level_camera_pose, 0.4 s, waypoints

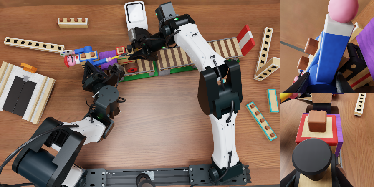R -28 763 401, -85 51 -16, -18 0 98, 31. L -164 739 340, -42 11 90, 44 89 10, 29. Camera 910, 1 95 31, 100 -1 0
R493691350415551484482500598031 L459685335458511590544589510029

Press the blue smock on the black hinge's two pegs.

R493691350415551484482500598025 L459692333461519590540591498000
